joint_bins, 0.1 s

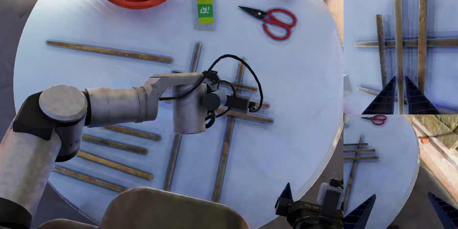R joints 42 -44 3 -145 -8 44 -57, 244 -315 131, 71 0 -71, 1 -100 0, 103. L joints -70 17 -80 -64 47 52 104, 445 -52 25, 33 -23 -92, -94 0 -34, 21. Camera 136 -15 1143, 21 5 -98, 21 -98 0

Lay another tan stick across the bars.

128 128 128 128 128 128 128 254 126 133 129 115 128 135 122 52
